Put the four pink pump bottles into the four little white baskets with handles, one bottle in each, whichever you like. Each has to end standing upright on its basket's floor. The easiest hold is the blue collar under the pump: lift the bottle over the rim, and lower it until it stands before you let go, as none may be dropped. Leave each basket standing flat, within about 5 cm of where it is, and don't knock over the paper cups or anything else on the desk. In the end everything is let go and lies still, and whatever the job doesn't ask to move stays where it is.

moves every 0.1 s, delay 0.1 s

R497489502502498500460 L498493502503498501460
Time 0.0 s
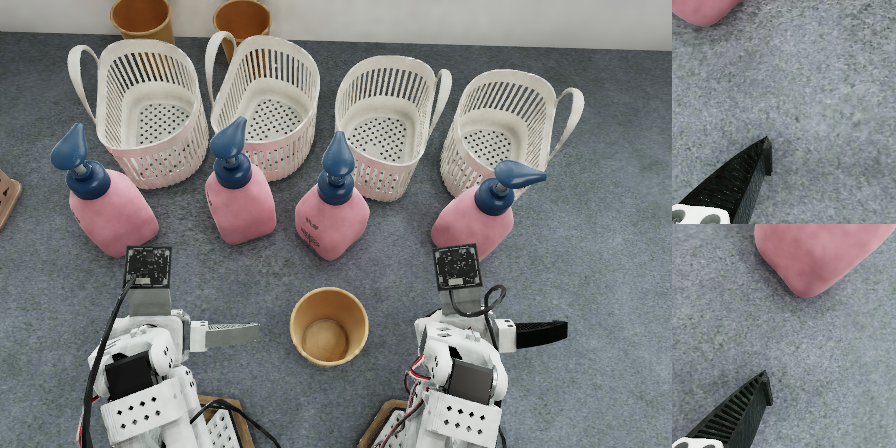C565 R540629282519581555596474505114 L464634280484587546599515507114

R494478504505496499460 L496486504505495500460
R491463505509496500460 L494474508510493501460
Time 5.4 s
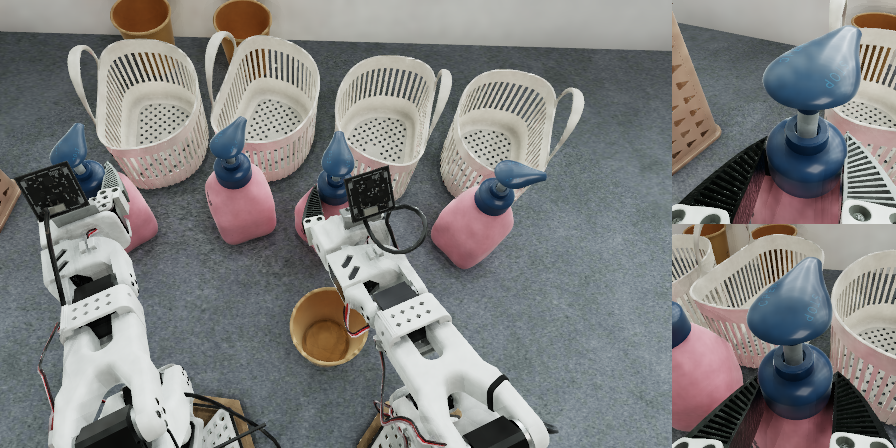C565 R504611310464536586593502538035 L445610310458533584590501544035

R502498501501501500489 L500500501500500500489
R501498501501500500490 L500500501500500499489
R501490502 L499492499501499500490
R501483502 L498484498
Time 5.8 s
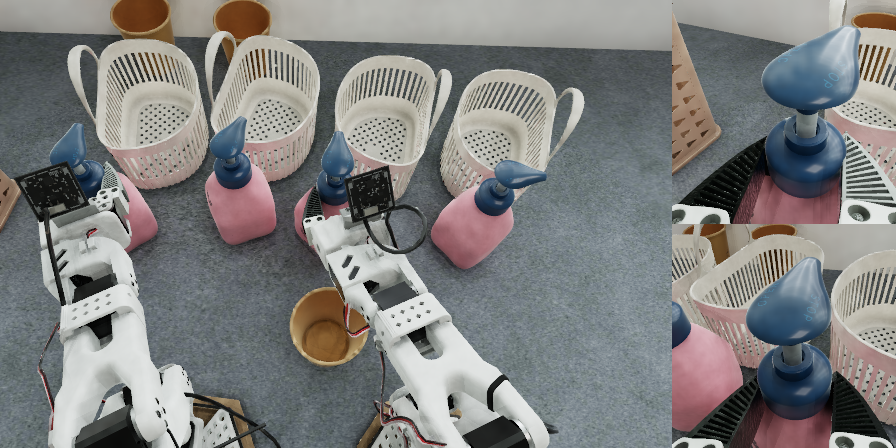C565 R504611310464537586593502538035 L445610310458534584590501544035

R500467503 L500473495
R499453504504501501490 L501461493501500501490
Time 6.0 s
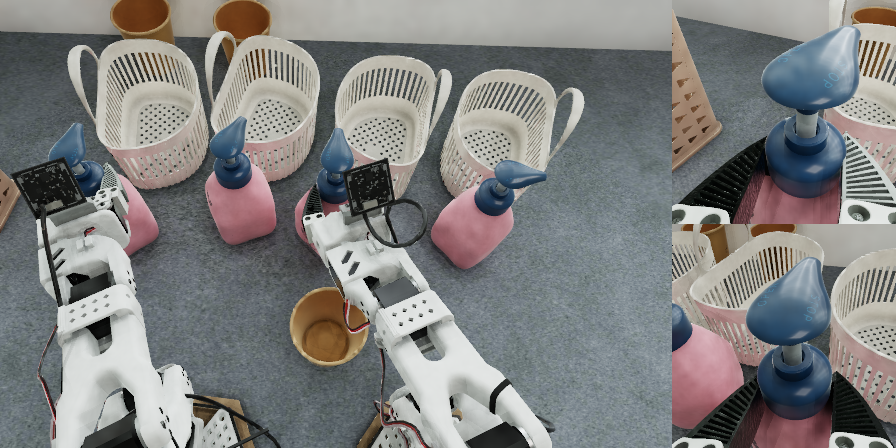C565 R504608310465539585593502538035 L445609309458537583590501544034

R499445506505501502490 L507452495502502502490
R500446507504502502490 L512448498502505501490
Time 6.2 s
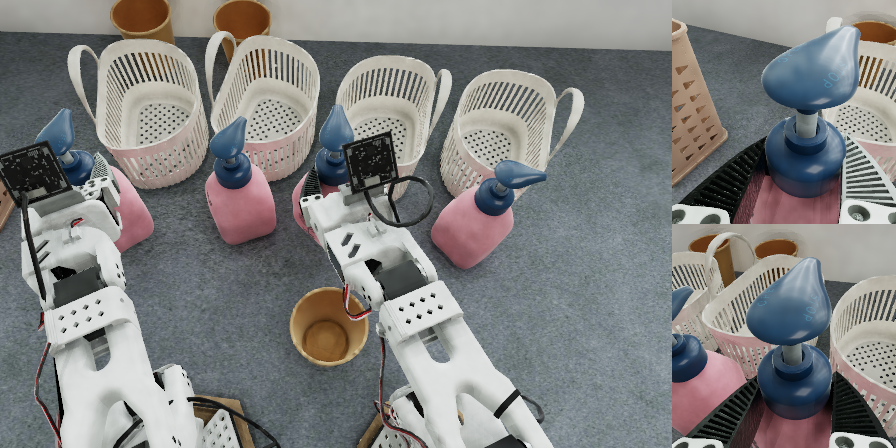C565 R503599311465539585593502537035 L446601308459538583590501544034

R501452509503503502490 L514448504503507501490
R503459510502503501490 L513451509503507501490
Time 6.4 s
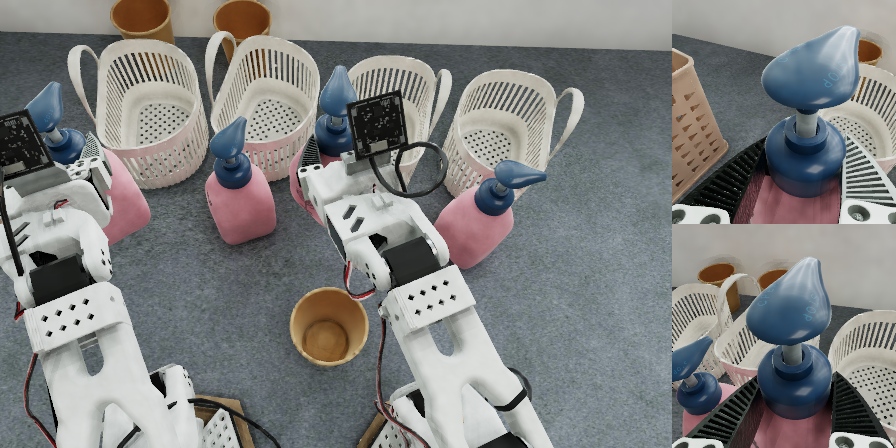C565 R503589312465536587593502537035 L448591308461536585591501541034

R508465516502506500490 L512462520502508500490
R512469521502508500490 L512469528503509500490
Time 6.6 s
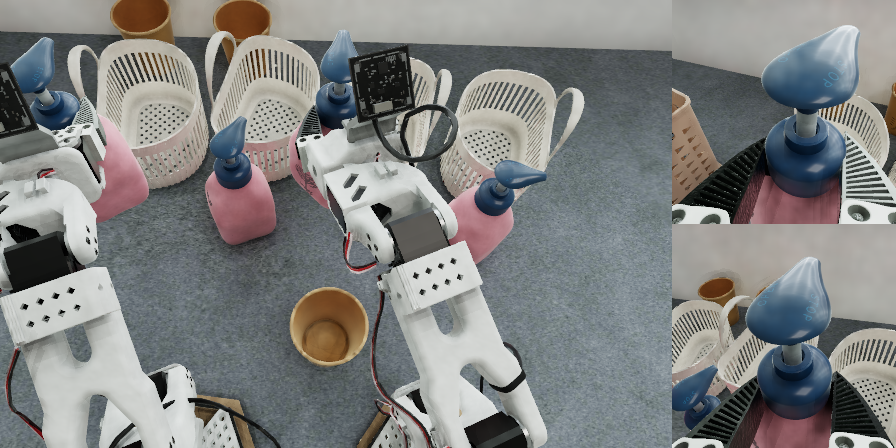C565 R503582314467536587594502534035 L451581310466534588593501536034

R516480525502509500490 L511481532502508499490
R519488527502509499490 L510489534502507499490
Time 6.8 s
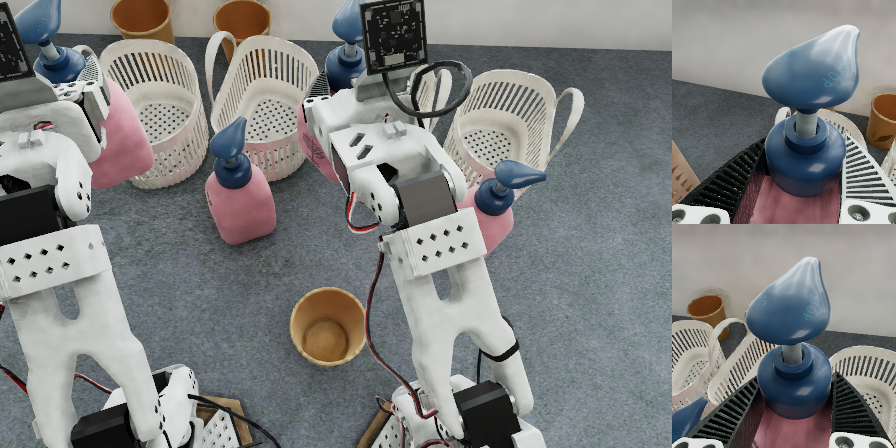C565 R505577318471536589595502531035 L453577315470534589595501531034

R519493526501509499490 L508495532501506499490
R517496522502507500490 L506498527502504500490
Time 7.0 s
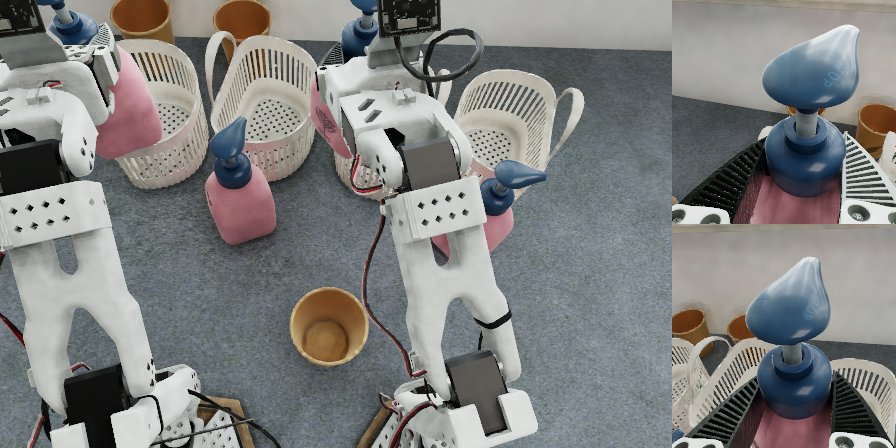C565 R509576325478536591597501523035 L455575323476533591597501525034

R514499518503506499490 L504500522502503500490
R512500514503505499490 L503502518
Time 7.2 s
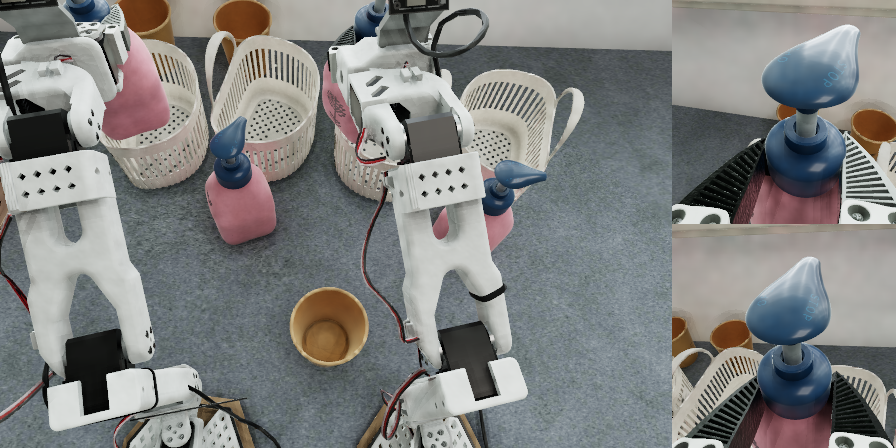C565 R511576328481536591598501520035 L456575327478533592597501523034

R510497511503504499490 L503498515503502500490
R508496508503503499490 L502497511503501500490
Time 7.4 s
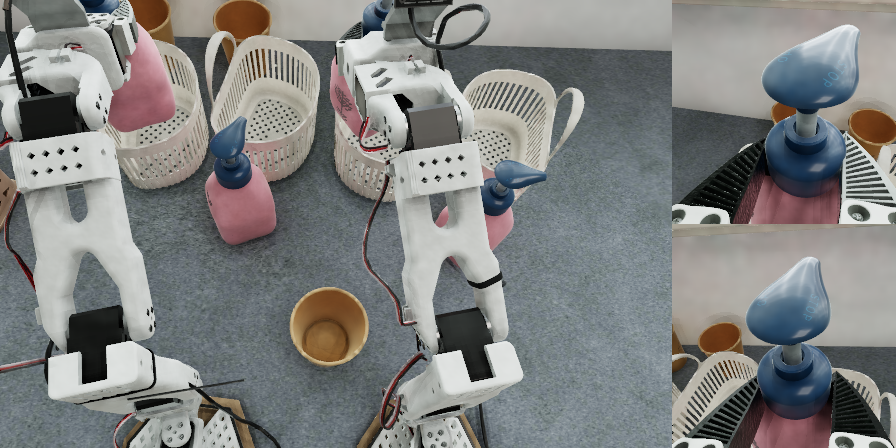C565 R513578332485537592599501516035 L456577332480535592598501521034

R507497506503502499490 L501498508503501500490
R506499505502502499490 L501500507
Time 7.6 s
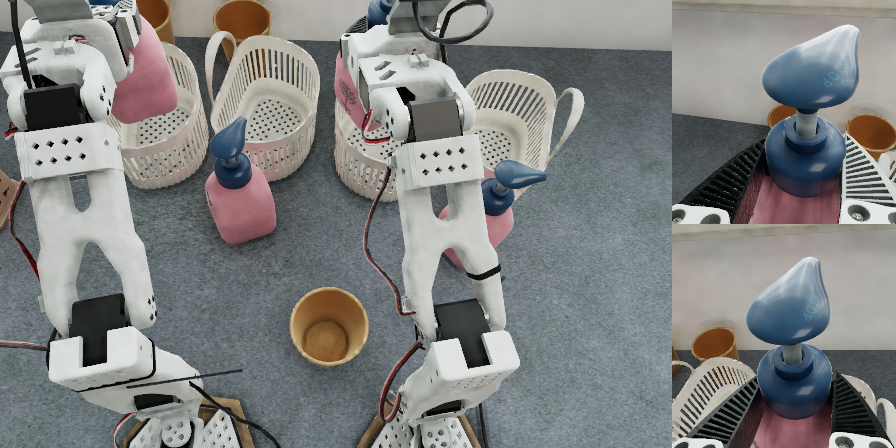C565 R514578334486536592599501515035 L456577334481533592598501520034

R506498504503502499490 L501501507
R506498504503501499490 L501500507502501501490
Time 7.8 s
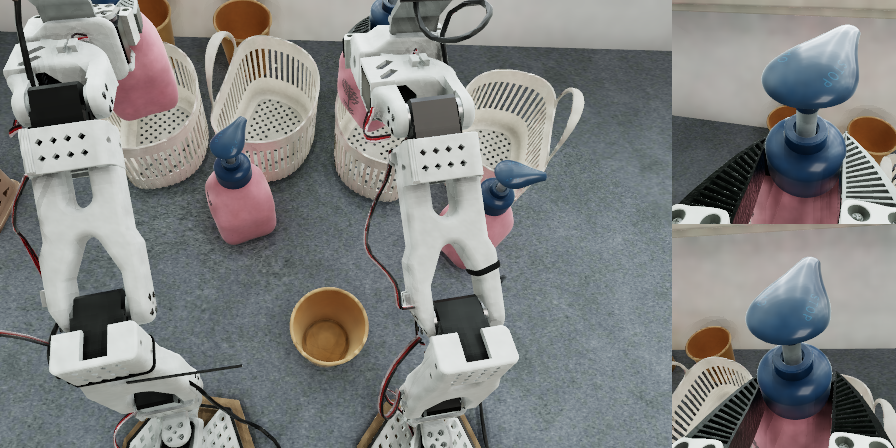C565 R515579335487536592599501514035 L456578335481533592598501520034

R506499505 L501499507503501501490
R505500505502501499490 L501500506
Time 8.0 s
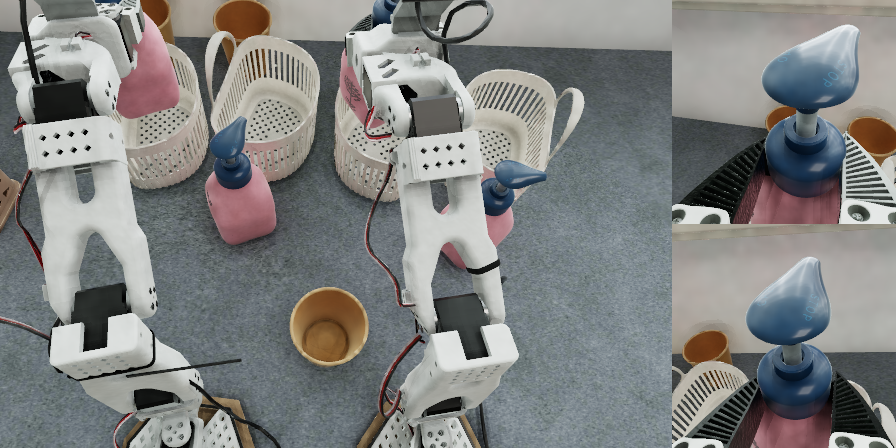C565 R516579336488536593599500513035 L456579336481533593598501520034

R504497502503501499490 L501499504
R503495500 L500496502
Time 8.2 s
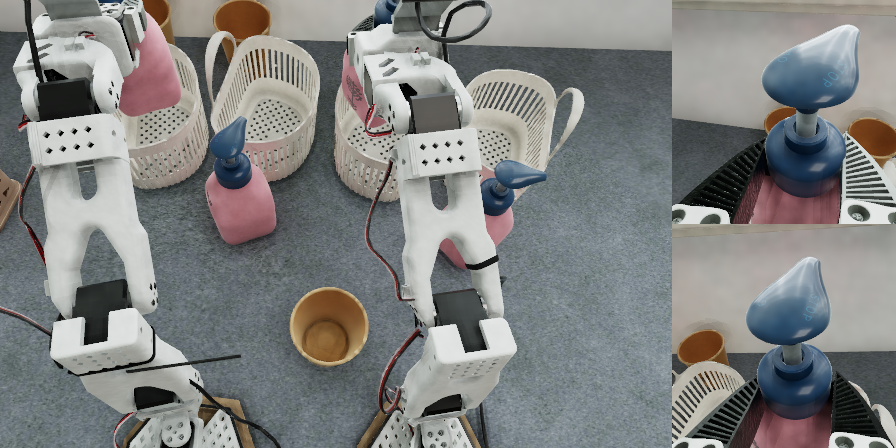C565 R516580337488536593599500513035 L456580337481533593598501519034

R503495499 L501495501
R502493499 L501496500
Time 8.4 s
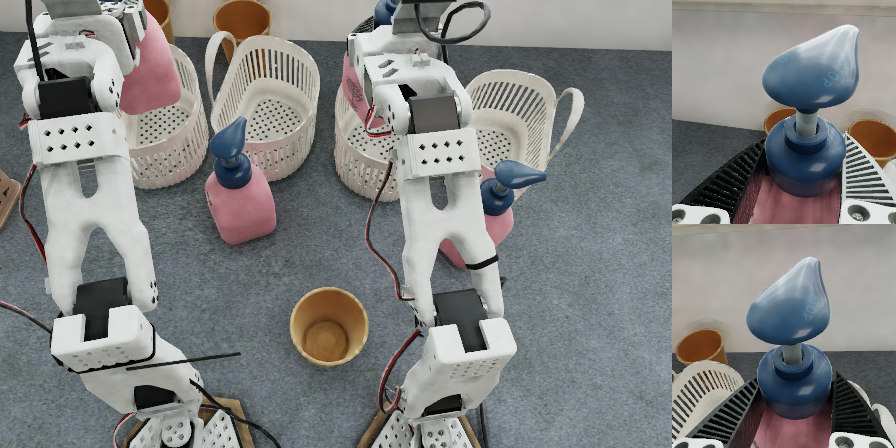C565 R516581337488536593599500513035 L456579338481532593598501519034

R503493499 L501498500
R503493499
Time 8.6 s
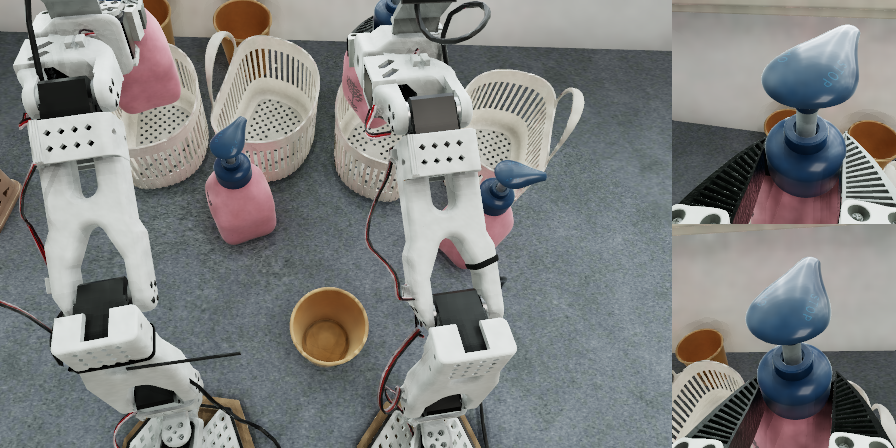C565 R516581337488536593599500513035 L456579338481532593598501519034

R503494499
R503494499
R503493499
R503493499
